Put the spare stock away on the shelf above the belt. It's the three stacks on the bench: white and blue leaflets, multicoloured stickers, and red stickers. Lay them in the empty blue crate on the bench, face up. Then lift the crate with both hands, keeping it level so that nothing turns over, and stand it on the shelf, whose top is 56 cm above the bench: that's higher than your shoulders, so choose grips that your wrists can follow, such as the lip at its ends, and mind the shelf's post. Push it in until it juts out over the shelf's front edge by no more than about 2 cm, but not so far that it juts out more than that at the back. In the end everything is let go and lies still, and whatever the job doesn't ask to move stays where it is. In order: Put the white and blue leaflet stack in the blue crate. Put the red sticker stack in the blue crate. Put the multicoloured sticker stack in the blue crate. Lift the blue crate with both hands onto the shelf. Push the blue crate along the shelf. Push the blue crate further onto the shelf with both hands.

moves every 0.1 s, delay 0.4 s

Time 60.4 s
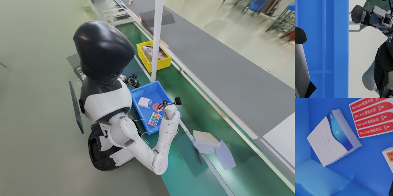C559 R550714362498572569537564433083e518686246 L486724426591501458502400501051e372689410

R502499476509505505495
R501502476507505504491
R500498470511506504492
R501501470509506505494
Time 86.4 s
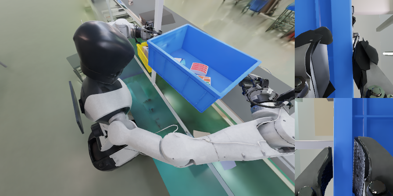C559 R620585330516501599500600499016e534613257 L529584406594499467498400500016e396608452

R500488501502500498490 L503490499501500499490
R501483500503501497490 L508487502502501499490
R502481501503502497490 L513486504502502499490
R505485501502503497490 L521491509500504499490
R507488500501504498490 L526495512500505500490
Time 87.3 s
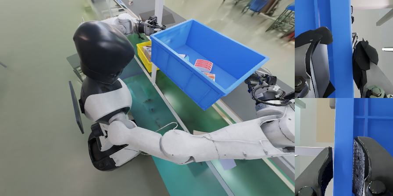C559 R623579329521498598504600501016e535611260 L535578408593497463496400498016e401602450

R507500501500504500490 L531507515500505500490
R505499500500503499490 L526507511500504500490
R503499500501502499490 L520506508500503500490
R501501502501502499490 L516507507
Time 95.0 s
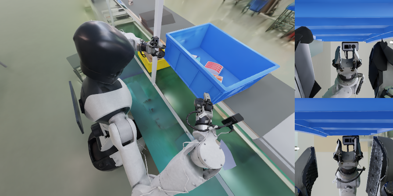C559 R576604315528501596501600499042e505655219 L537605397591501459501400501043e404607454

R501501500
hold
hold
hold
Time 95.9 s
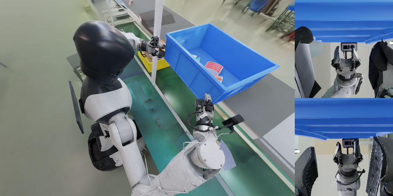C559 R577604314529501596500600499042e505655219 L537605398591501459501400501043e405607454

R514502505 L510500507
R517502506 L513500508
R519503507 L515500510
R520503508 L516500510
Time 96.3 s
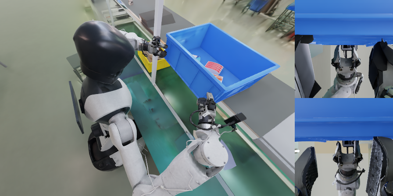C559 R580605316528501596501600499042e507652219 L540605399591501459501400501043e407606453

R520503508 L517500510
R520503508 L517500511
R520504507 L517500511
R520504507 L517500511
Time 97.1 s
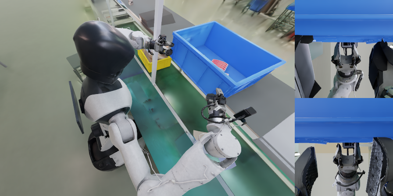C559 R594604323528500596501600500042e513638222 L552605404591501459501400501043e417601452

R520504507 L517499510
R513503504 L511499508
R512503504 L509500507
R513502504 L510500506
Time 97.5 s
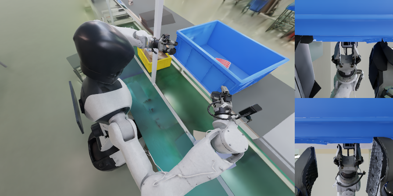C559 R601604326528500596501600500042e516631225 L558605407591501459501400501043e422600451

R514503504 L511500508
R509503502 L507500506
R508503501 L506501506
R509503502 L507501506
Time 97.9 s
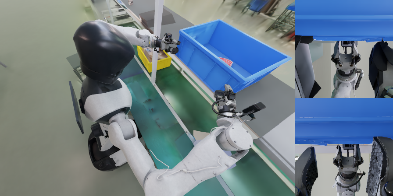C559 R605604328528500596500600500042e519627228 L562605408591501459501400501043e425600450

R510503502 L508501507
R510503502 L508501507
R511503502 L508501507
R508503501 L506502506
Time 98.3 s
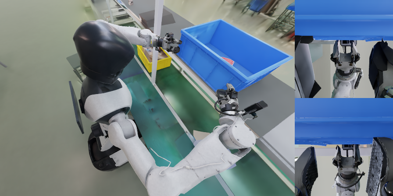C559 R608605329528500596500600499042e521625230 L564604409591500459501400501043e428599450

R505503499 L503502505
R504502498 L502502505
R504502498 L502502505
R504502498 L502502505
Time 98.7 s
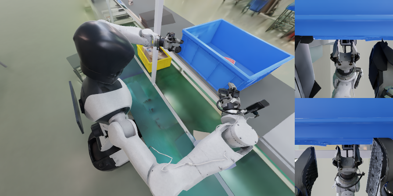C559 R611605331528501596500600499042e522623232 L567604410591500459501400501043e430599449

R504502498 L502502505
R504502498 L502502505
R504502498 L502502505
R504502498 L502502505
R491502491500501500521 L489502498499499501521
R477502484500501500521 L475502491499499501521
R469497483501500500514 L469499485500500500514
R477494491 L478497486
R482494492501499499522 L483498489501500499522
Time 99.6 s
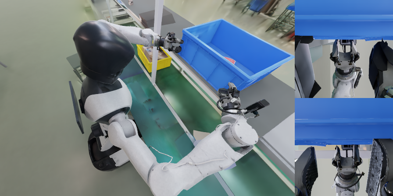C559 R610606329529502596500600498049e521625231 L566605411591501460501400501050e428599450

R483497492500499499521 L483499490500500500522
R483496492501500499513 L483498490500501500514
R486496494 L486498492
R488496495 L489499494
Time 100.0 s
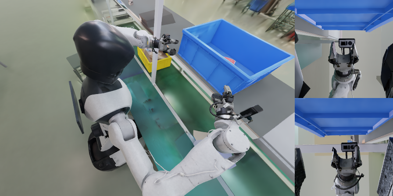C559 R602606325529502596499600499067e516632225 L557605407592501460502400502067e421600451

R491497496 L491499494
R491497496 L492498495
R492497496 L493498495
R492497496 L493499496
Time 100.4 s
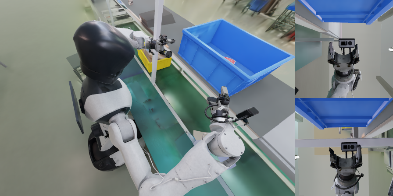C559 R596606322529501596499600499084e513637222 L551605404591501460502400502084e416601452

R493497497 L493499496
R495497498 L495499497
R497497499 L497499498
R499498500
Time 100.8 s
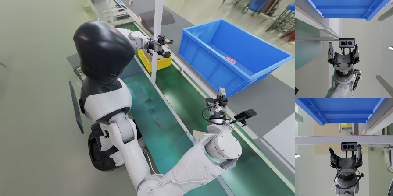C559 R593606321529501596500600499084e512640221 L549605402591501460502400502084e414602452

R499498500
R499498500
hold
hold
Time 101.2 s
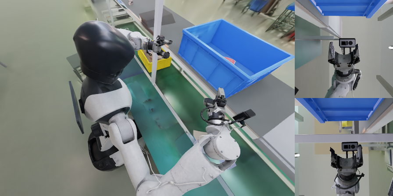C559 R592606320529501596500600499084e511641221 L547605402591501460502400502084e413603452

hold
hold
hold
hold
hold
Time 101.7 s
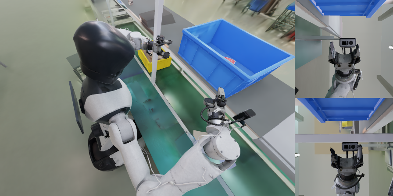C559 R592605320529501596500600499084e511641221 L547605402591501460502400502084e413603452

hold
hold
hold
hold
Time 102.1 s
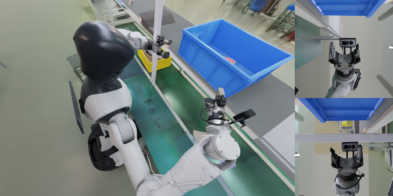C559 R591605320529501596500600499084e511641221 L547605402591501460502400502084e413603452

hold
hold
hold
hold
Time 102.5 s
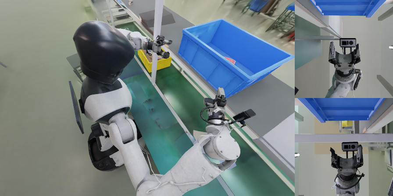C559 R591605320529501596500600499084e511641221 L547605402591501460502400502084e413603452

done
